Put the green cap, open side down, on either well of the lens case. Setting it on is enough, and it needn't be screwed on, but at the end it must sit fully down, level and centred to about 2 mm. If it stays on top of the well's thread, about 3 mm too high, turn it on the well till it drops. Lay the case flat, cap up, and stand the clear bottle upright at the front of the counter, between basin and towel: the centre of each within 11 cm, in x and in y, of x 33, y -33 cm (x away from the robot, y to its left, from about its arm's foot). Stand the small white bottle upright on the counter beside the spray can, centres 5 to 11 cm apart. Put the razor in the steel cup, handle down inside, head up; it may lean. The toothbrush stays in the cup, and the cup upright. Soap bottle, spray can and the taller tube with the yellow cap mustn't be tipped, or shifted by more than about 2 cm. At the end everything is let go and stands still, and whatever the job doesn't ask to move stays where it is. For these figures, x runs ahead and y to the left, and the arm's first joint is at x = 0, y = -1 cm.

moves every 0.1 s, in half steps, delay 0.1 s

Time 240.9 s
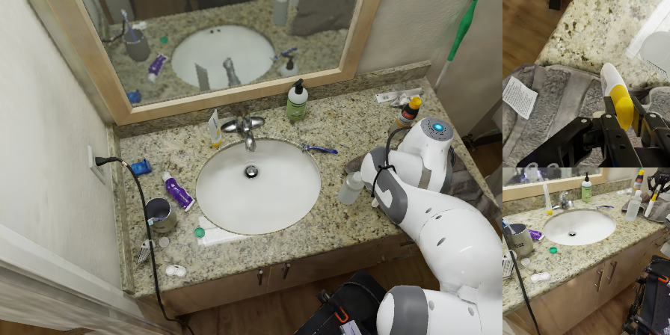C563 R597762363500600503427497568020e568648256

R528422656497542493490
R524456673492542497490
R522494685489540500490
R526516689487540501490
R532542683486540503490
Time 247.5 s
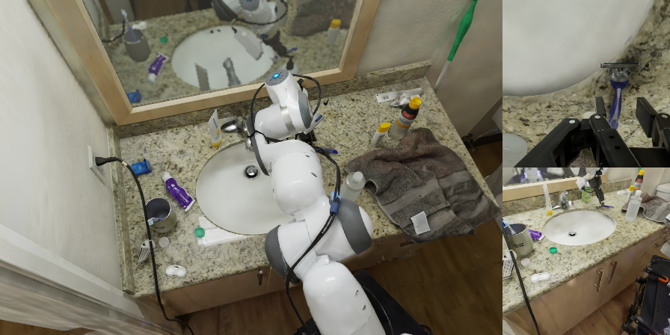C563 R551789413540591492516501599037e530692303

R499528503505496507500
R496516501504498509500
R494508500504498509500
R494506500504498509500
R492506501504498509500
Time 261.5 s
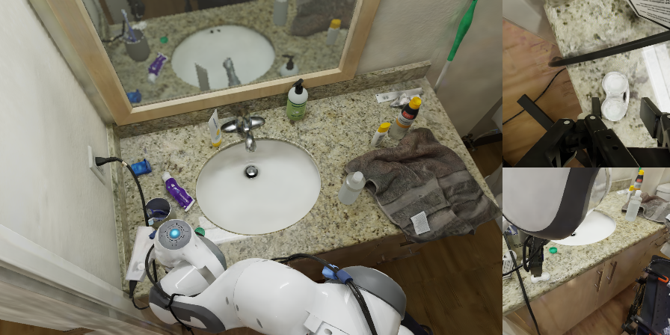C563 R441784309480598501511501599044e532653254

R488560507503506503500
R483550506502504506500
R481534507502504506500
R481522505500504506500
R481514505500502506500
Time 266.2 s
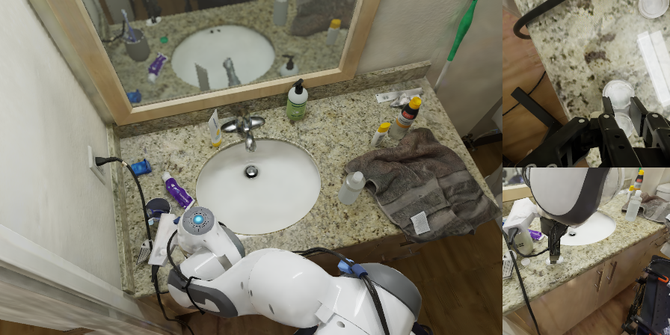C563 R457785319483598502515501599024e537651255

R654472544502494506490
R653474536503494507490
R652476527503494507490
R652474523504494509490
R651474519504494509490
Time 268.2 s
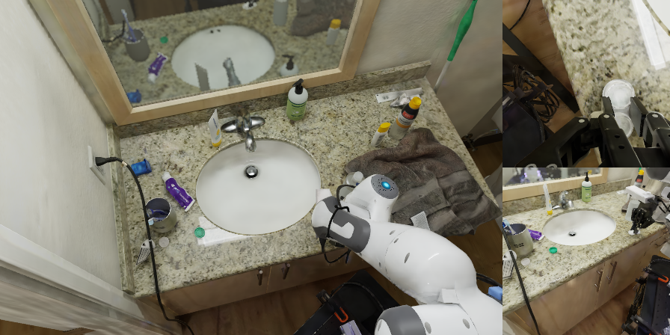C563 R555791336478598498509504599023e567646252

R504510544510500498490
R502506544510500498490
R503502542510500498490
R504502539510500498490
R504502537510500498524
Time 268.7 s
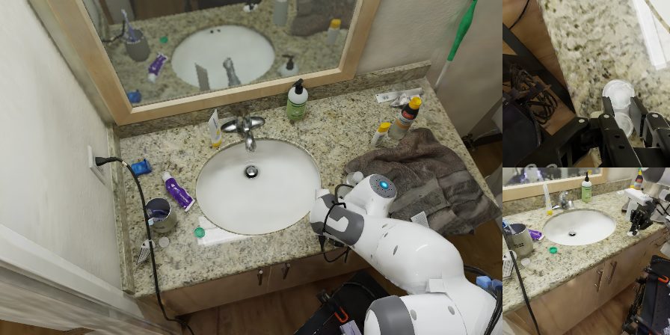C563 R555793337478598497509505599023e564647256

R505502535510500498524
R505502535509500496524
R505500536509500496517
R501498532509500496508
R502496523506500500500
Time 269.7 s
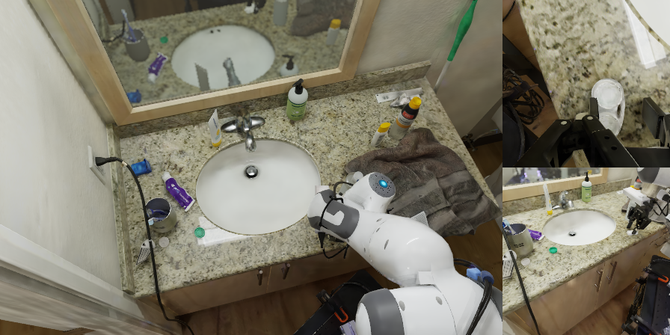C563 R556794342479598502509500600048e562648258

R497498497
R497498497
R497498497
R497498497
R497498497
R497498497
R494472496
R490446495500500504500
R448438492502502516500
R408436488501504530500
R369450482502506538500
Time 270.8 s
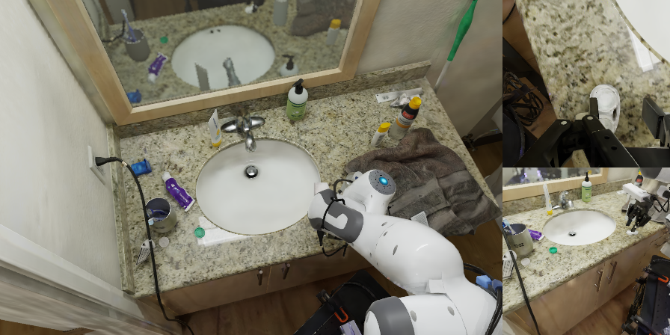C563 R553789343477597503509499600048e564647255

R342466479502504544500
R331480477502502544500
R332486476502502544500
R336488481501502542500
R340490486503502542500
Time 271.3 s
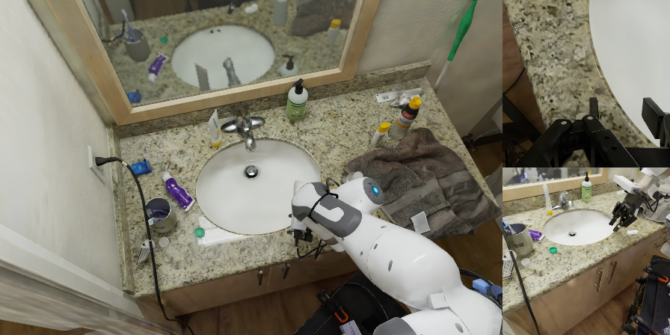C563 R523782341450586507513499599048e565646252

R343490492505502541500
R341490499505502541500
R341492503505502541500
R339494506505502541500
R340502508506502538500
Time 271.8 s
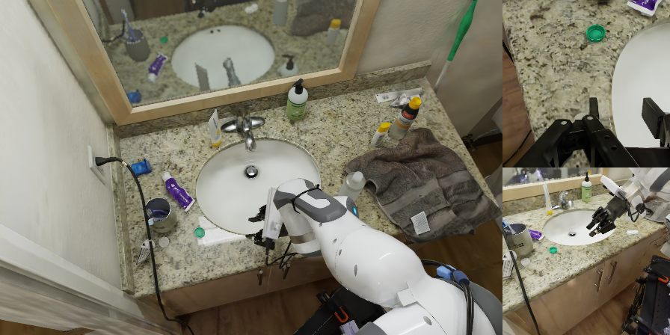C563 R495778337429570511516500599048e558647254

R342510507506502538500
R369530512506502526500
R399550515504500516500
R440546517500500506500
R468536517
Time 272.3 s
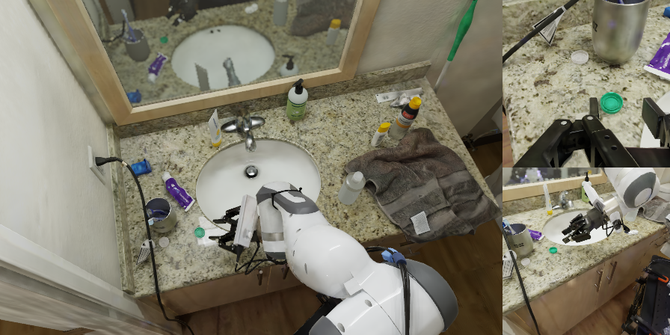C563 R468778336415551515518500598048e544651260

R486522514
R494510511
R496506506
R495504504
R497506503
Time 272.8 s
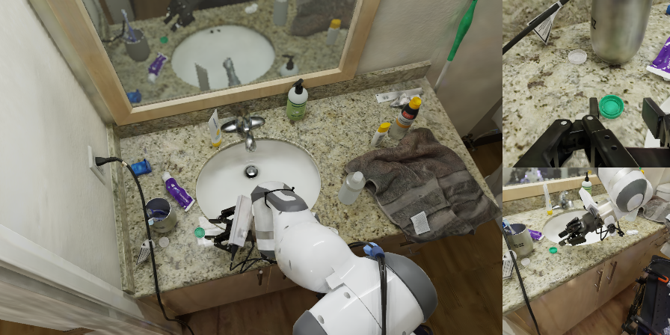C563 R464782338415550515518500598048e538653262

R499506503
R501506502
R501504502
hold
hold
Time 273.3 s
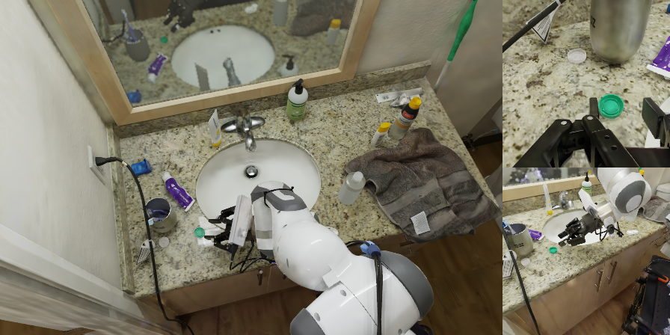C563 R464783338415550515518500598048e537654263

hold
hold
R484512502
R465526505
R457540506
R455554506
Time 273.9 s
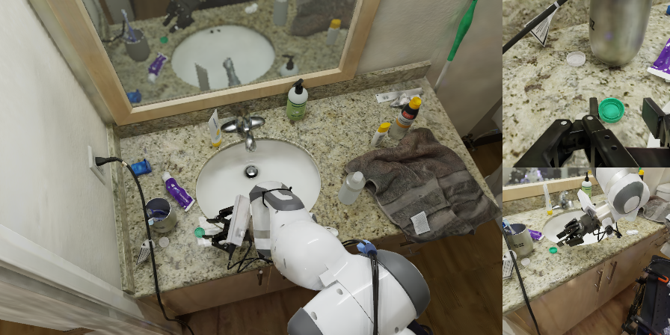C563 R462783339414549516518501598048e536655264

R466554507
R475550507
R484540508
R490530506
R493518505
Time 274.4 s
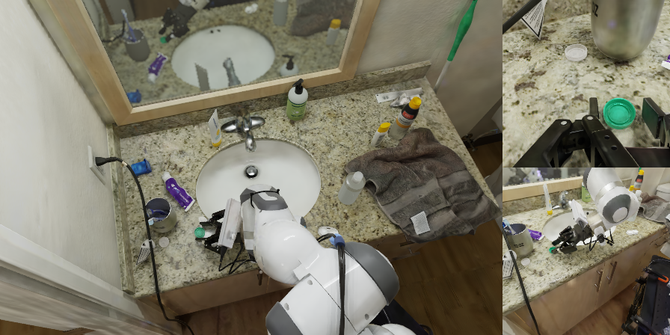C563 R456791339415550515518501598048e528659268

R497508503
hold
hold
hold
hold
R500502500502498499462
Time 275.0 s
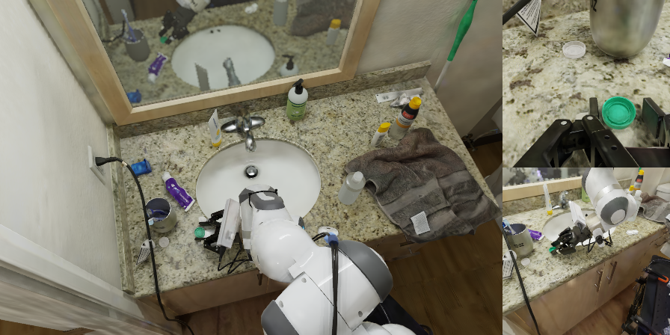C563 R455793340415550515518501598048e527661269

R500502500502498499462
R500502500502500499464
R501502497500500500474
R501504497499500498479
R501504497499500498479
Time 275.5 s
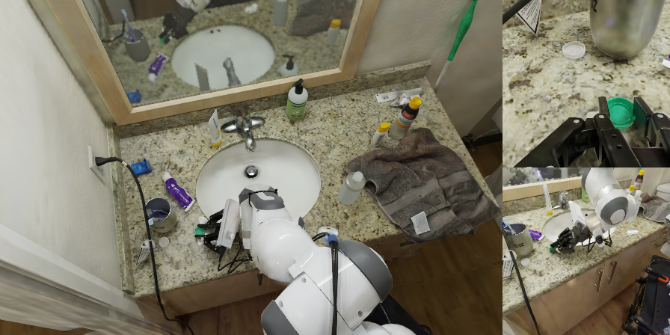C563 R455793340414550515518500598031e527661269

R501502497499500498479
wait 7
R502502499
R502502499
R508478499498500494490
R515452499498500490490
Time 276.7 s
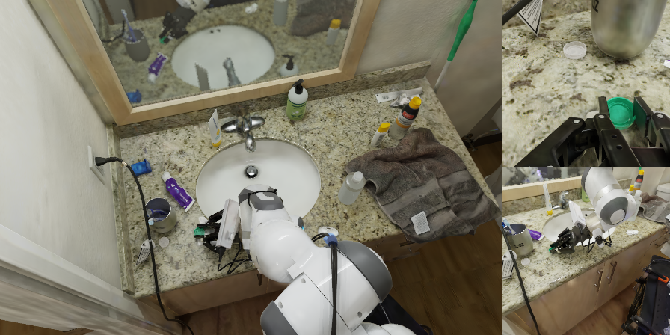C563 R455793340415550515517500598031e527660268

R546444497494500468490
R571438494490500452490
R585438493489500442490
R590444489490502440490
R588458483489502444490
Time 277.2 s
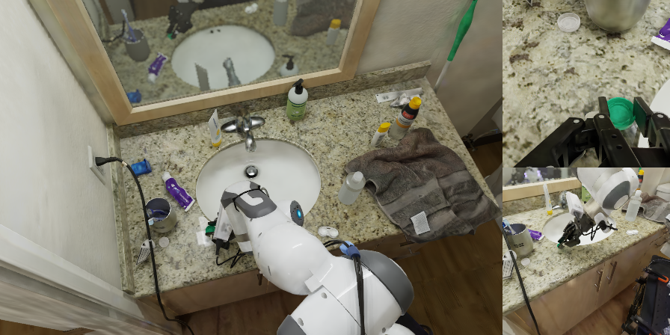C563 R466789341433573512517500599031e533655263

R584472479491502448490
R579482478490502452490
R578486479489502455490
R578488479490502457490
R579486478489502455490
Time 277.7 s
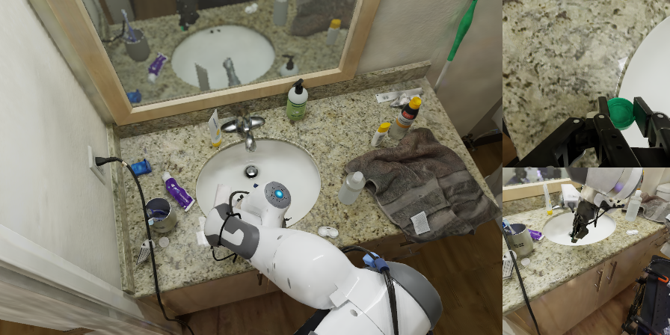C563 R480787340464593508517498599031e540651257

R591488474487502449490
R600488470482502443490
R613488472481502434490
R618484478482504430490
R621482486484504425490
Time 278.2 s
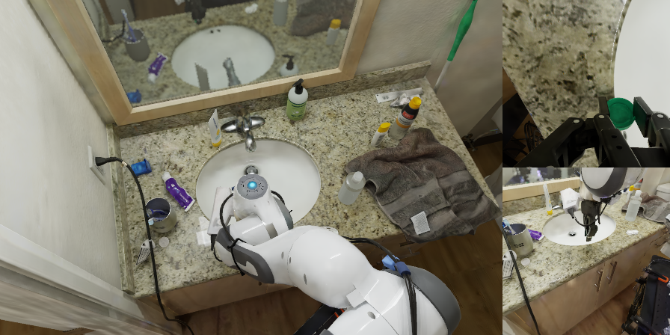C563 R497787337500600501516499599031e543650257

R621484492485504422490
R623488498486502418490
R623492502485502416490
R622496507486502413490
R619496508486502413490
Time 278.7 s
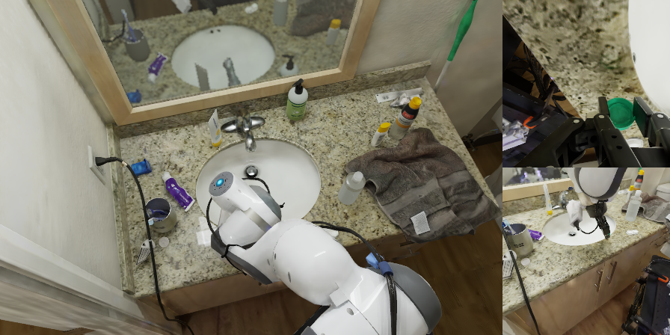C563 R518785334544589492517501599031e537653258

R607498510489500421490
R594498511490500429490
R575500510491500443490
R561500509493502453490
R544504509493502466490
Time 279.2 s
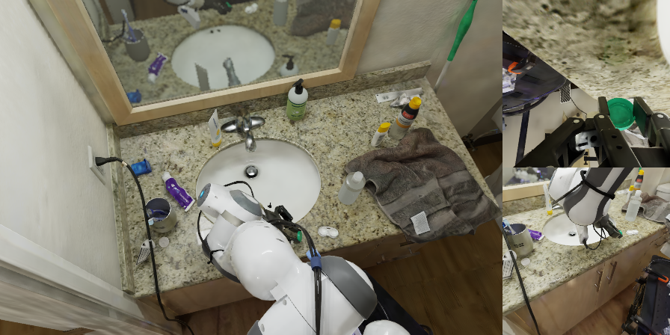C563 R533788333574566488517500599031e520662262

R533506507495502476490
R522504507495502482490
R516502502496502489490
R511500500495502491490
R509498496495502493490
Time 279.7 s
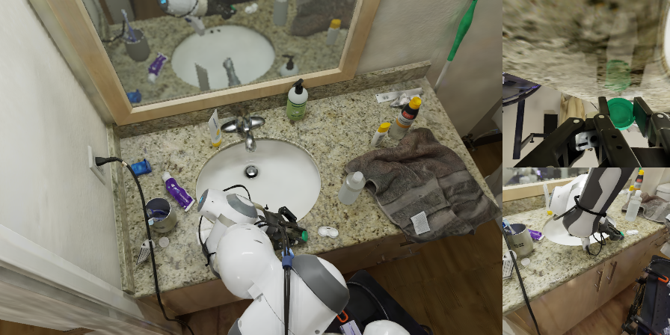C563 R538792335582555487516498599031e512669264

R507496495496504495490
R507494495496504495490
R507492495495504498490
R507492495495504498490
R507492495495504498519e499502503
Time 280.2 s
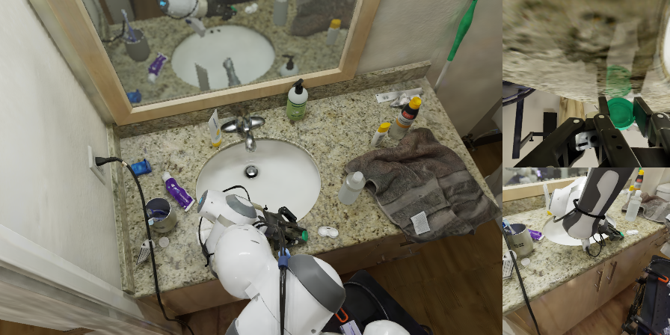C563 R538793335583554488516498599031e511670265

R506492493495504498519e498504501
R505494496495502498519
R503498497496502500512
R504500499
hold
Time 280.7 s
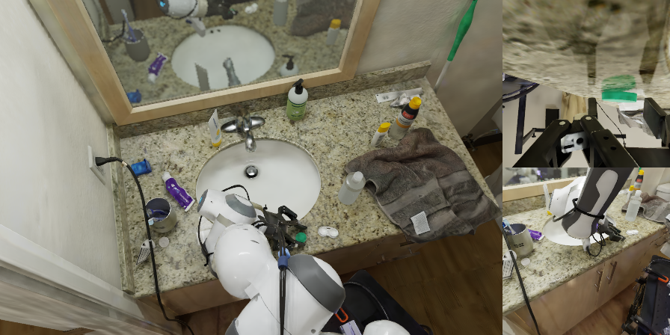C563 R539792334584553486517499599050e511670265

hold
hold
hold
hold
hold
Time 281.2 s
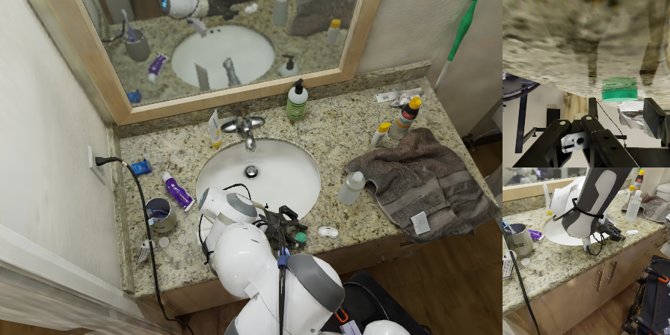C563 R539792334583553485518500598050e511671265

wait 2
R490474502501500504500
R480450503503498507500
R481454501504498528500
R485464495509496550500
R496478489511494573500
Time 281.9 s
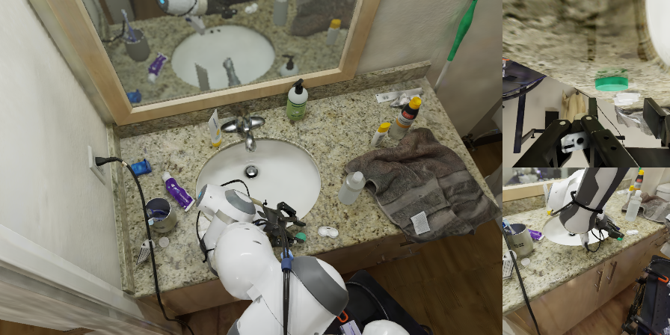C563 R537788337581557487517499599050e514668263

R507492480512492587500
R510490470511490596505
R503486464511490601505
R494482462510488603506
R487478460512488603500
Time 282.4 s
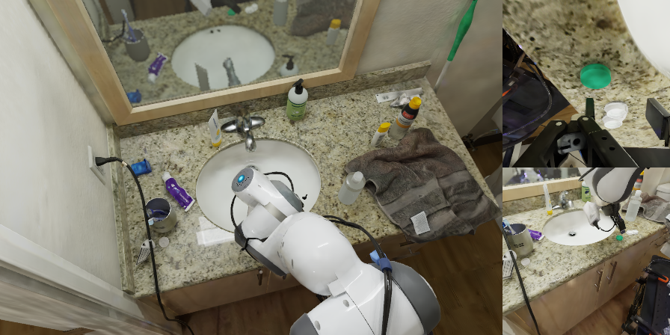C563 R539786340547588493515500599054e541652259

R481484462510488588500
R477494462509490574500
R469498465506492549500
R468502472505496530500
R471502479505498518500
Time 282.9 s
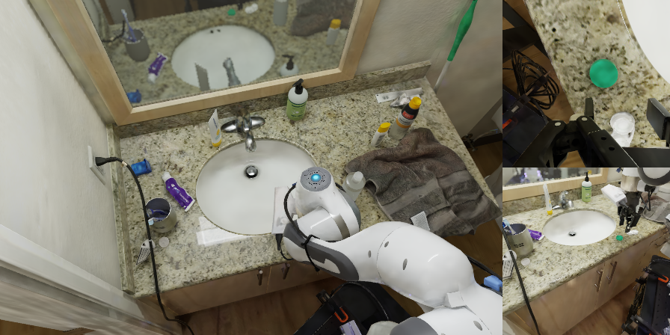C563 R540784337506600498510501600056e571647252

R475502486504498511500
R481502490504498509500
R481500490503498507500
R486500491503500507500
R488498492
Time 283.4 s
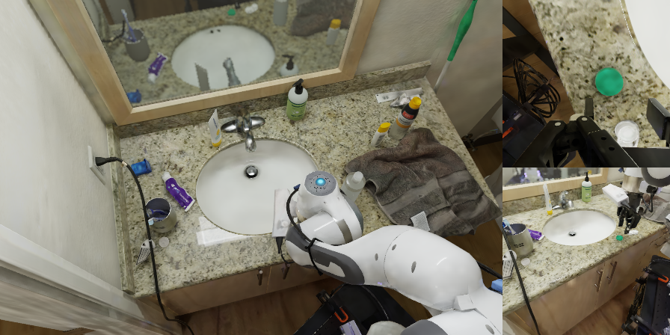C563 R538785336502600499509500600056e574647251

R493498494
R497498497
hold
R503500503
R505500502
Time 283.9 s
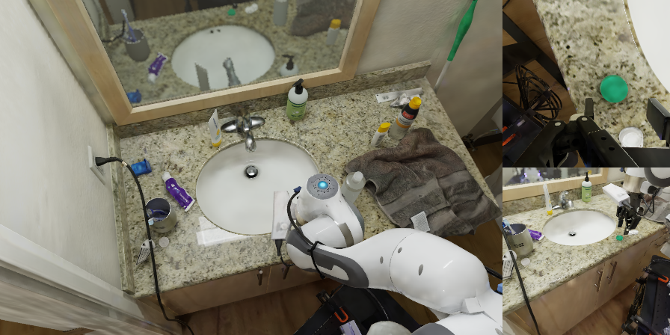C563 R536784334499600500508500600056e576647250

R505502502
R505502502
R503502503
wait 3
R501510502499522498500
R496518501499544498500
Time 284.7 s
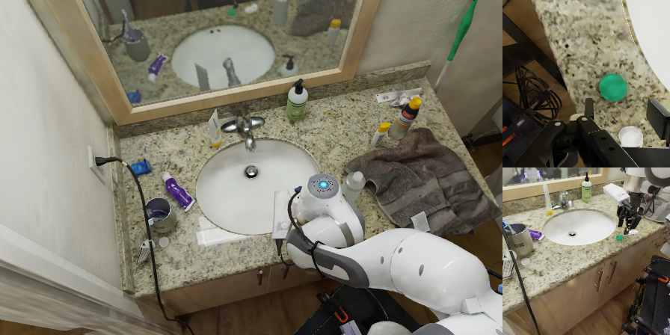C563 R537784335499600500510500599056e576647250

R494528500499556498500
R492538501499562498500
R496544500499550498500
R498548501499536496500
R499542503500520496500
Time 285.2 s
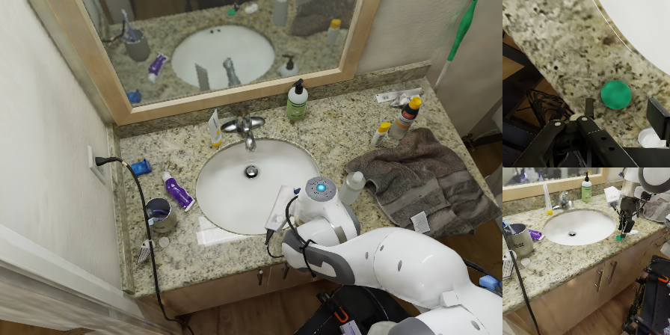C563 R536789334499600500541501591056e569647252

R497536503501510497500
R496524506
R495512504
R495504504
R495500504
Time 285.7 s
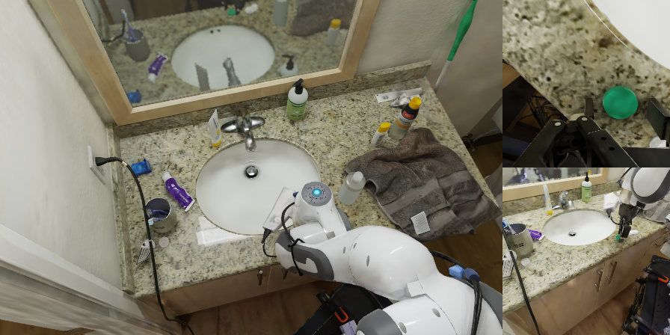C563 R536794334501600500548500588056e561647256

R495498504
R495498504
R495498504
R497498503
hold
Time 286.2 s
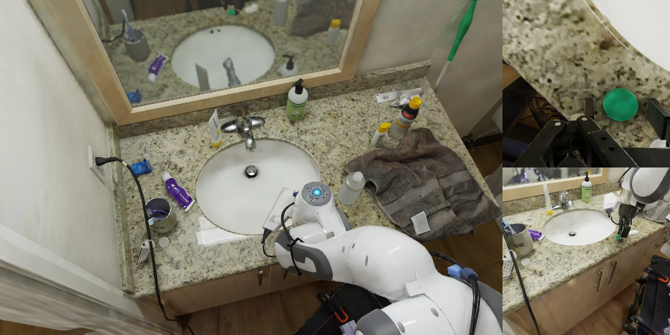C563 R535794334500600500547500588056e560647256

hold
hold
hold
hold
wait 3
R502502499499500498460
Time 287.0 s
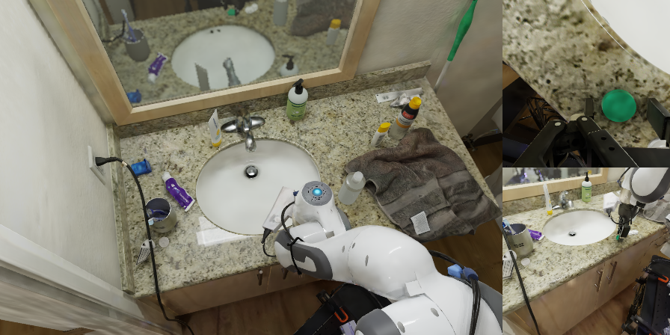C563 R535794335500600501547500588056e560647256

R502502499499500498460
R502502499499500498460
R500502500499500498467
R500500500500500500477
R499500498500500500480
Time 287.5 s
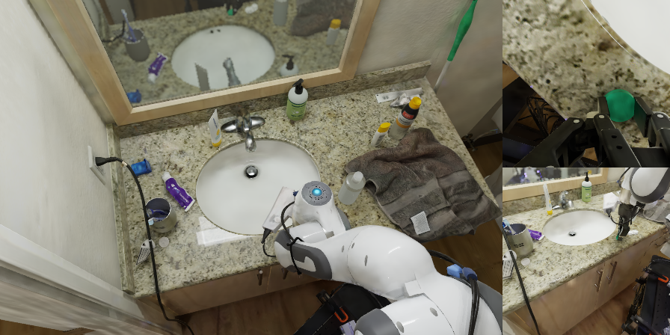C563 R535794335500600501547500588031e560647256

R501500497498502501480
R501500497498502501480
R504478500498498501490
R509456501500494500490
R544444515500470500490
R577434526499450503490
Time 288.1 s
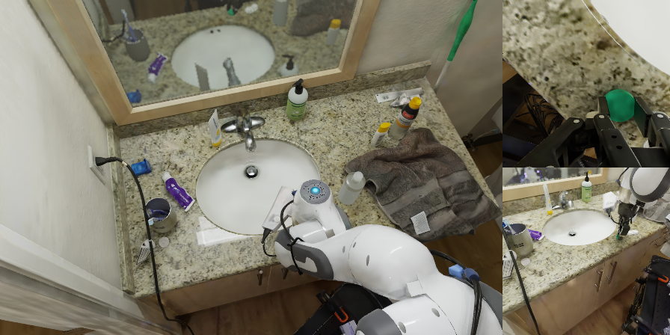C563 R536793336502600500544499590031e562647255

R614442523498430507490
R637450516498418507490
R620470499498428507490
R589486487498440507490
R545492483498460507490
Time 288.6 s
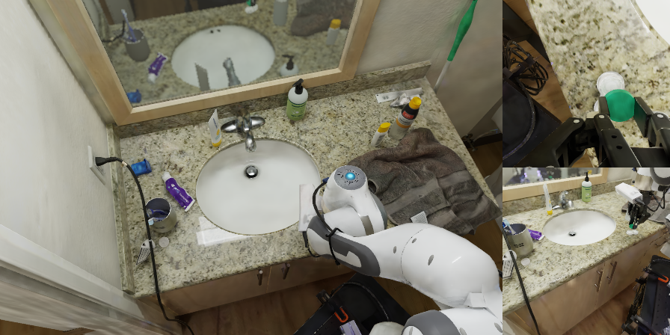C563 R557785341502600500505500600031e577647251

R514498482500476504490
R501500485499486503490e518502485
R497500486500492500490e510500488
R499498487
R500498489
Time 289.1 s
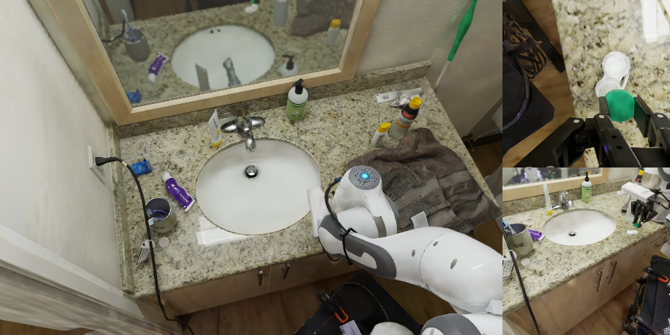C563 R561785340500600500492500600031e582648249

R503498490
R502498493
R500498496
R497498497
hold
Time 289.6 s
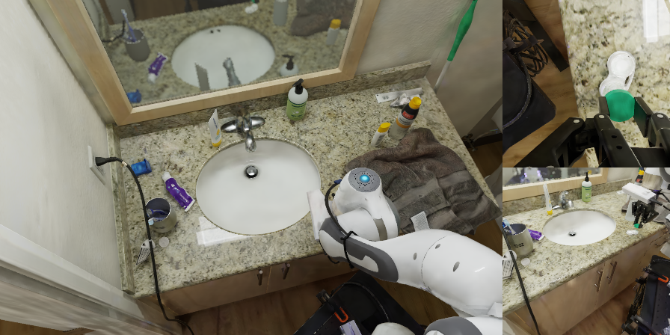C563 R561785339501600500491500600031e582648248

hold
hold
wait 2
R500514500
R500528500
R500534500500500500490
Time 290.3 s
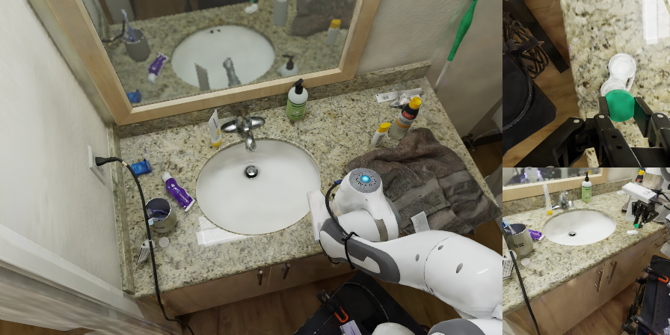C563 R561785338500600500490500600031e583648247

R500538504
R500532511502508499490
R501526515504516499490
R502520516504524499490
R502518516504532499490
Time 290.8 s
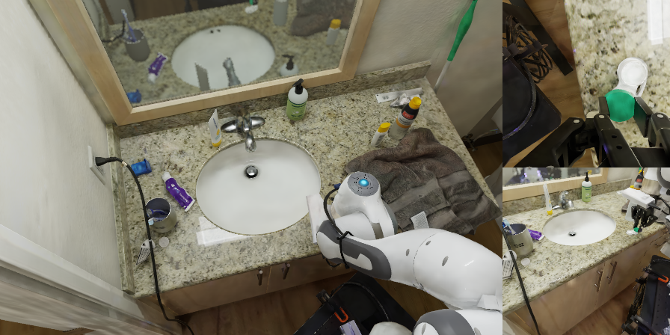C563 R561789336499600498494502600031e579648250

R501516515504540499490
R501516515506546498490
R501514515506550498490
R499512515506550498490
R499510513504546499490
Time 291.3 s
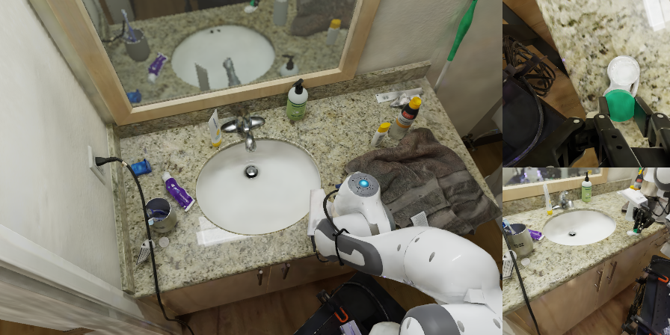C563 R561791337499600498514502599031e576647252

R499510513503540497490
R499508515505528496490
R500506517505518496490
R500506517506512498490
R500504517506508498490
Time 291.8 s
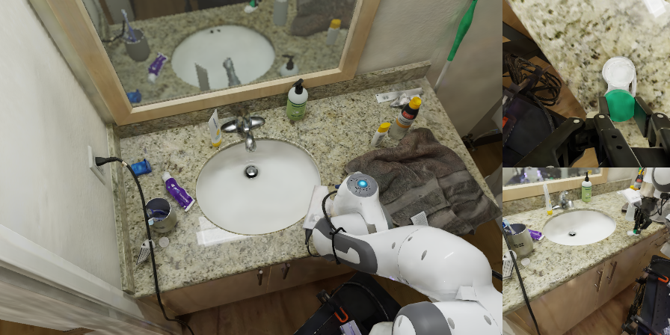C563 R561792336499600498533503594031e573647253

R500504517506506498490
R500504517506506498490
R501504513504506499490
R499504509
R500502504
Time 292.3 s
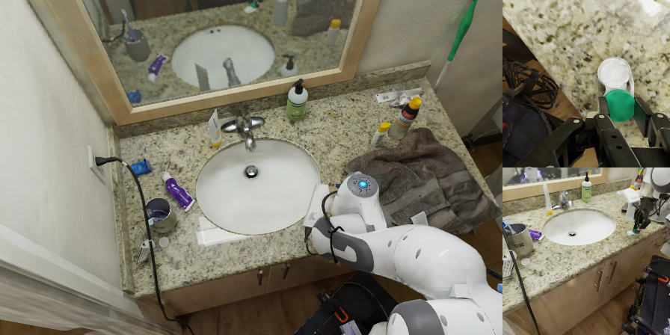C563 R561792338499600500536501593031e572647254

hold
hold
hold
hold
R502500499500500500515
R502500499500500500515
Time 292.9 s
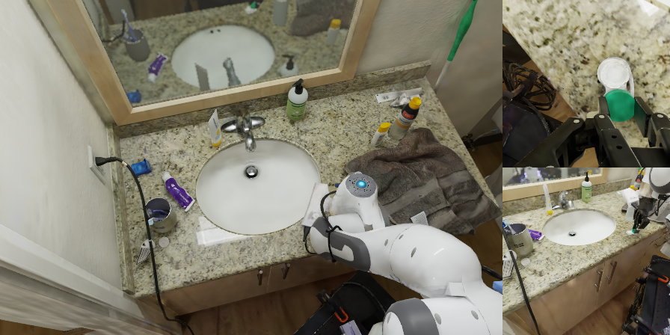C563 R561792339500600500537500593031e570647254

R502500499500500500515
R502500499500500500509
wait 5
R498498501
R496498501
R496498501
R498498501
hold
hold
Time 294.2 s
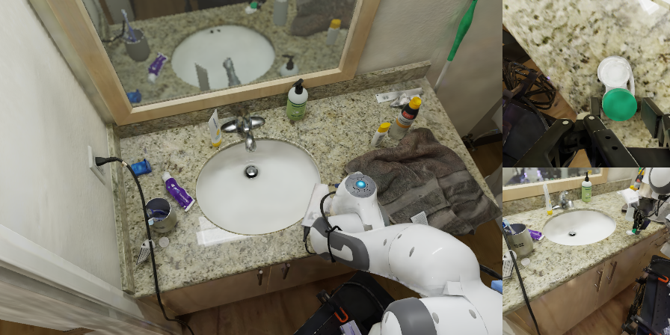C563 R561793338500600500537500593046e570647255

R498460501
R498424501
R499396498
R501380497
R505406496
R506440493
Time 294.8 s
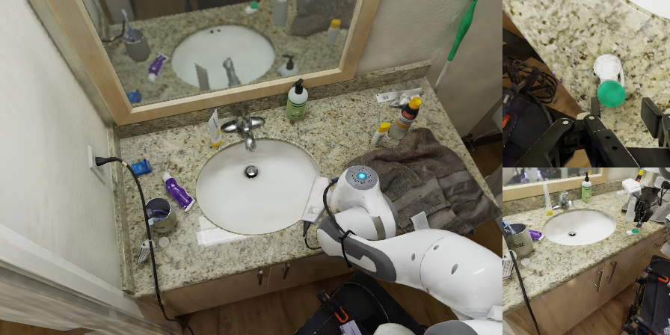C563 R560781340501600501536499593046e582648246

R506472489
R508490488496498495500
R508498488495498493500
R508498488495498493500
R510498492498500494500
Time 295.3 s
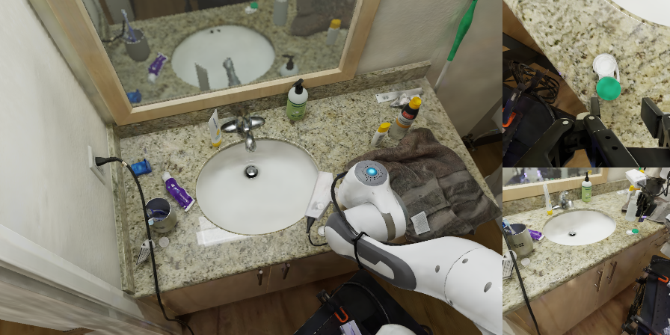C563 R560776339497600501536500593046e589649241

R509500496
R507500497
R504502499
Re490496502
hold
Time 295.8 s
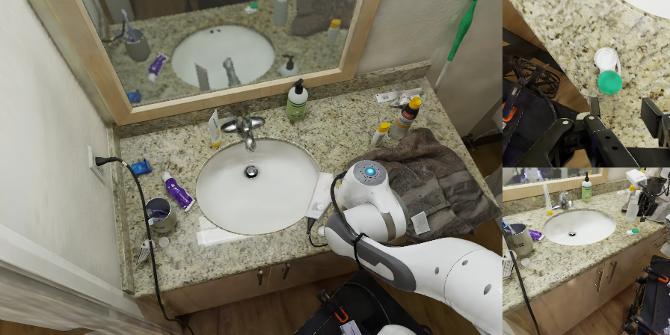C563 R561775338500600500536500593046e589649240

hold
R497504499
R496504500
R496502501
R494500502
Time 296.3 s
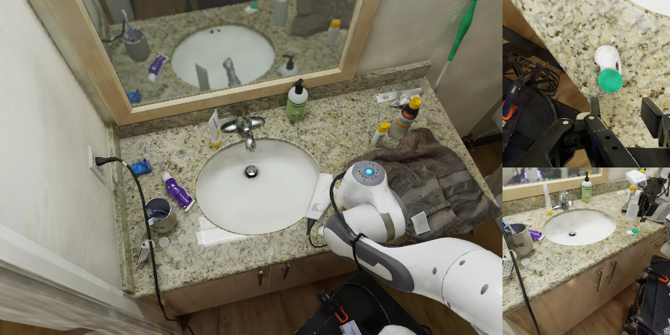C563 R561776338501600500536500593046e588649240

R497500503
R497500503
hold
hold
hold
